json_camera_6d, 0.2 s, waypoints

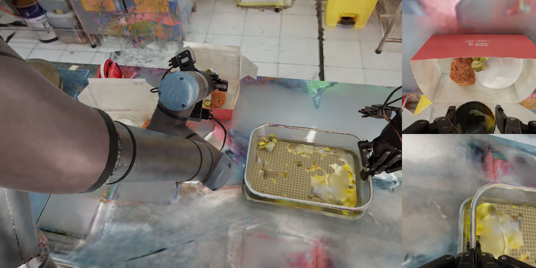R 395 96 708, -22 71 67, -96 -28 -3, 4. L 23 -157 883, 24 -24 94, -97 -15 21, 56. Camera 769, -9 -54 -83
{"right": {"position": [0.395, 0.096, 0.708], "rotation": [-0.165, 0.650, -0.741, -0.961, -0.277, -0.029], "gripper": 0.004}, "left": {"position": [0.023, -0.157, 0.883], "rotation": [-0.087, 0.959, 0.269, -0.968, -0.145, 0.206], "gripper": 0.056}}

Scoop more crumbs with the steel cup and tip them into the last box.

{"right": {"position": [0.395, 0.096, 0.708], "rotation": [-0.165, 0.651, -0.741, -0.961, -0.276, -0.029], "gripper": 0.000}, "left": {"position": [0.024, -0.154, 0.886], "rotation": [-0.067, 0.930, 0.362, -0.968, -0.148, 0.202], "gripper": 0.017}}
